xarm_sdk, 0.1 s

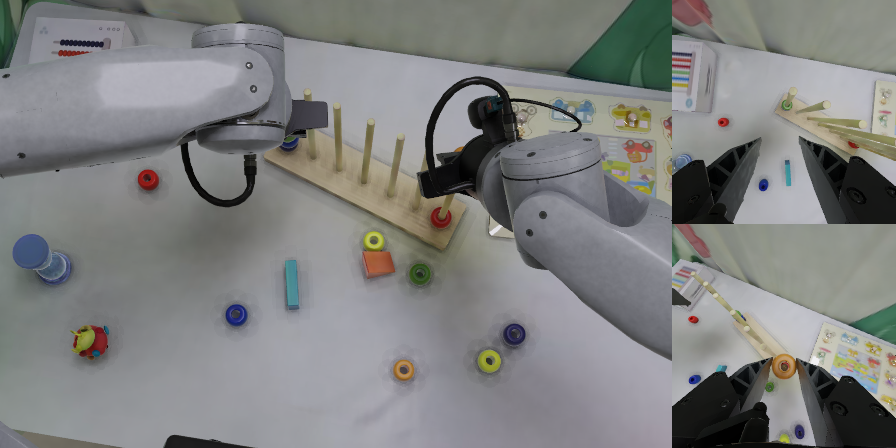R 425 -125 244, 46 21 -86, 41 -91 0, 27. L 429 96 211, 25 5 -97, 19 -98 0, 43. Camera 81 -39 1092, 28 4 -96, 16 -99 0
right.set_servo_cartesian([424.8, -124.9, 243.8, -179.9, -30.3, 24.4])
right.set_gripper_position(293)
left.set_servo_cartesian([429.5, 95.9, 210.7, -179.9, -15.0, 11.0])
left.set_gripper_position(469)

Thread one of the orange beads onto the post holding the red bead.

right.set_servo_cartesian([423.8, -126.0, 237.3, -179.8, -29.9, 24.3])
right.set_gripper_position(0)
left.set_servo_cartesian([429.6, 96.0, 210.6, -179.9, -15.0, 11.0])
left.set_gripper_position(476)
